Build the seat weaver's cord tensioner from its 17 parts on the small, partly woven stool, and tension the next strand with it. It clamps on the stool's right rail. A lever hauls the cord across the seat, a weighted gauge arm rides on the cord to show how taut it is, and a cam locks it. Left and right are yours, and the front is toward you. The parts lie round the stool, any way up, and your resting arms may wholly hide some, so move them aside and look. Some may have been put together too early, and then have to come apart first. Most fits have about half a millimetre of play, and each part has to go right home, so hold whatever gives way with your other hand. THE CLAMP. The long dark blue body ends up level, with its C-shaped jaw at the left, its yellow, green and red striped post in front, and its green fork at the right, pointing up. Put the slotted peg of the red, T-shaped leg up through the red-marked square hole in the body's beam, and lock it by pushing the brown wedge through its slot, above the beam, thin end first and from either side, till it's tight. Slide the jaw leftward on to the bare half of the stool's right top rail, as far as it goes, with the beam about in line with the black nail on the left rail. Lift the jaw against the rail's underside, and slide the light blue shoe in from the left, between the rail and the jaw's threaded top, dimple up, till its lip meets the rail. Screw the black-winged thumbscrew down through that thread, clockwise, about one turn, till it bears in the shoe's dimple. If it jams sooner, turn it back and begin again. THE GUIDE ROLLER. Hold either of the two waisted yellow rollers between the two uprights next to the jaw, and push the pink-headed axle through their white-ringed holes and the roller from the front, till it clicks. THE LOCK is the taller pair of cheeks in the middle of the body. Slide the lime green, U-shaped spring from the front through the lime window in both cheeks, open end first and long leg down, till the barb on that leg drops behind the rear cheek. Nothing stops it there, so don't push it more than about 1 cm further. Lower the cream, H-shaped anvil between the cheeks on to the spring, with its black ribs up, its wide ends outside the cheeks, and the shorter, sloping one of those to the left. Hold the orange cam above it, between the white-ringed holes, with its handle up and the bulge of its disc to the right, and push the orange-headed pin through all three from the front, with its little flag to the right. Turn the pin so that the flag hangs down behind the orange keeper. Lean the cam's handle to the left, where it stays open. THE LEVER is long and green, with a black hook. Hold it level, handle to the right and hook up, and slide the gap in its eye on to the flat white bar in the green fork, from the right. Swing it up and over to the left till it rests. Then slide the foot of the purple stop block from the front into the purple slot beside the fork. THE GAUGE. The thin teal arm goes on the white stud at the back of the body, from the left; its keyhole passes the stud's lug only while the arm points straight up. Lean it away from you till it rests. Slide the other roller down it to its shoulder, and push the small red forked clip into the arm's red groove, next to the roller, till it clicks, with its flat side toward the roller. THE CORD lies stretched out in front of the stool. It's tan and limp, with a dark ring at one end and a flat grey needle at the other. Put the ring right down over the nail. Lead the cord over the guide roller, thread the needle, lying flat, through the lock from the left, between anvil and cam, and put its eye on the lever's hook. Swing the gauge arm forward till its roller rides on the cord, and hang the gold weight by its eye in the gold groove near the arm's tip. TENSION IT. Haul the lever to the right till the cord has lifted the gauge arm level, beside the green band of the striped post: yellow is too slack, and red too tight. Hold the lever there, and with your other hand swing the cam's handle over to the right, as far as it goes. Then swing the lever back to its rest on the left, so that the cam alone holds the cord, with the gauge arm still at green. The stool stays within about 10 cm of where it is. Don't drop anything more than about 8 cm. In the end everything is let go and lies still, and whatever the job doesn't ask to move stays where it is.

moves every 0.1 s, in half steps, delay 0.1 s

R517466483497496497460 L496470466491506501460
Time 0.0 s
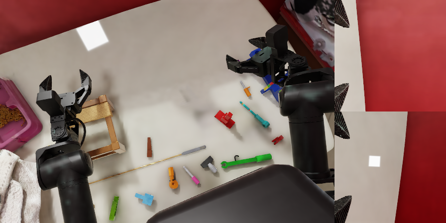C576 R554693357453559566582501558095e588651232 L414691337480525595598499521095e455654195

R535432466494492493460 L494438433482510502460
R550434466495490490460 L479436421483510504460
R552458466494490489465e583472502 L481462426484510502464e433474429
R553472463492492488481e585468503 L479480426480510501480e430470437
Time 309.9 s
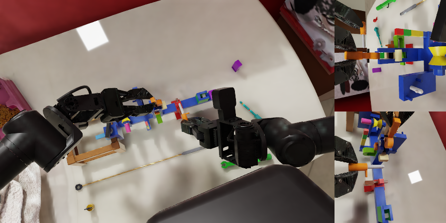C576 R513691291456581539589533531014e624615273 L489681305577558527469497595016e400607219

hold
hold
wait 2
R476504491500502506490 L500506500
R451508481499502508490 L498516499
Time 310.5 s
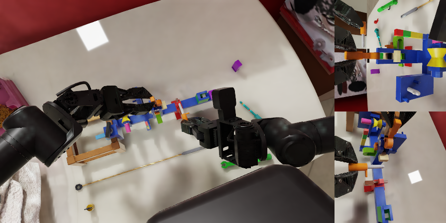C576 R512691291455580539589534531014e623616273 L489681305577559524469501595016e401607220

R442512471495502509490 L498522499
R447506475496502509490 L496522499
R462506483498502506490 L498514499
R470506484499502504490 L498508499
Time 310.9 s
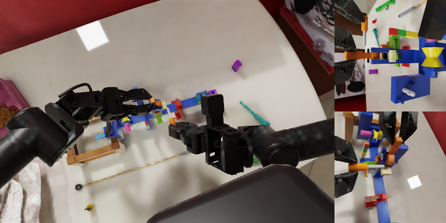C576 R502693287451578539587540529014e617623273 L489684305577559524469501595016e402608221

R472504489
R476504489499500504490
R481504493
R485504494499502502490
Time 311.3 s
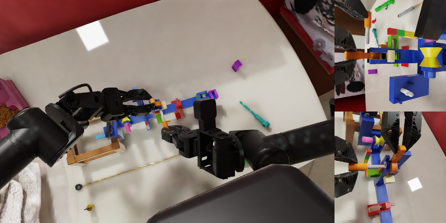C576 R497694285450577539586542528014e613627272 L489685305577559524469501595016e402609221

R486502492
R489502500
R492502510499500502490
R493500512
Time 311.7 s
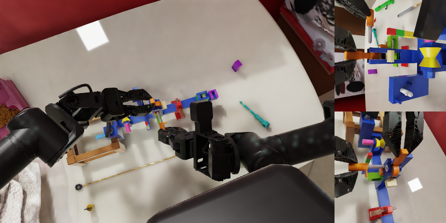C576 R494695285449577539586543527014e611629272 L489685305577559524469501595016e402609221

R496498509
R499498504
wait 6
R501506503
R501512503
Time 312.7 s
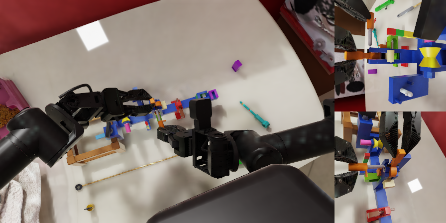C576 R494694286449577539586543527014e611629272 L489685305577559524469501595016e402609221

R503516503
R503512499
R501506498
R500502496
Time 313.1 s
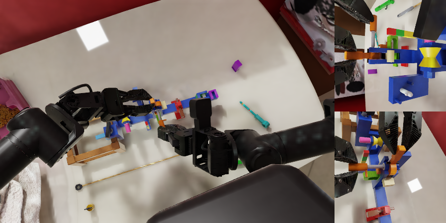C576 R494696287449577539586543527014e611629272 L489685305577559524469501595016e402609221

R500502496
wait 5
R500502500
R502502501
R499502508
R497502514
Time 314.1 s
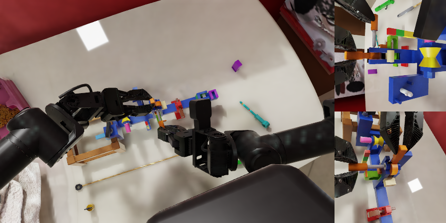C576 R494697286449577539586543527014e611629272 L489685305577559524469501595016e402609221

R495500518
R493496519
R493496523
R494498526
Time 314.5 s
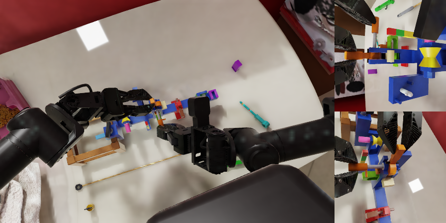C576 R493697288449577538586543527014e611629273 L489685305577559524469501595016e402609221

R495498518
R498498510
R500498506
R500498504
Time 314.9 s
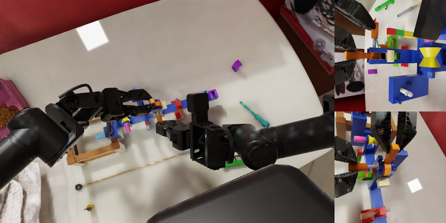C576 R493697291449577539586543527014e610629274 L489685305577559524469501595016e402609221

R500498504
R500498504
R500498504
R500498504
R500498504
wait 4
R497500507
R497500514499500497490
R498500512
R496500511
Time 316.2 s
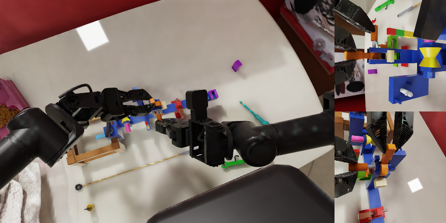C576 R492697292449577538586543527014e610628275 L489685305577559524469501595016e402609221

R495500513
R496502509
R498502510499502497490
R497500514
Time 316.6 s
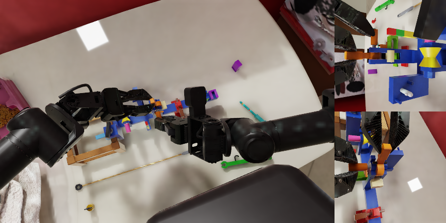C576 R492697294450578538587542527014e609628276 L489685305577559524469501595016e402609221

R496500511
R500502506
hold
hold
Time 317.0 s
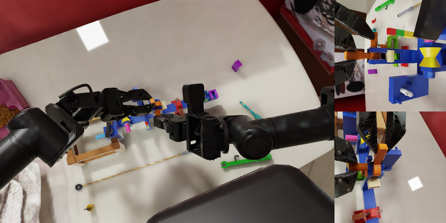C576 R491697296451578538587542526014e608628276 L489685305577559524469501595016e402609220

hold
L494500498505500487490
L490502498508500473490
L491504496507500475490
L491504496507500477490
L489504496508500473490
